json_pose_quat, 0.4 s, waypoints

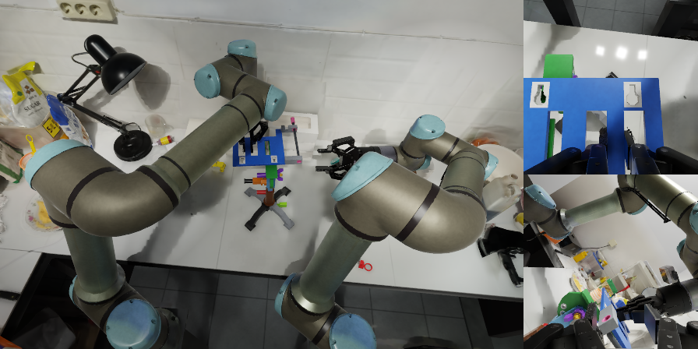R 467 -193 314, -10 99 1, 51 4 86, 53. L 528 30 277, -28 -5 -96, -11 99 -2, 19. Camera -96 -38 1053, 56 2 -83, 6 -100 2
{"right": {"position": [0.467, -0.193, 0.314], "rotation": [0.222, -0.151, -0.686, -0.677], "gripper": 0.053}, "left": {"position": [0.528, 0.030, 0.277], "rotation": [0.144, 0.051, -0.988, 0.017], "gripper": 0.019}}

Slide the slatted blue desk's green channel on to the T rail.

{"right": {"gripper": 0.052}, "left": {"position": [0.529, 0.020, 0.270], "rotation": [0.144, 0.047, -0.988, 0.005], "gripper": 0.000}}
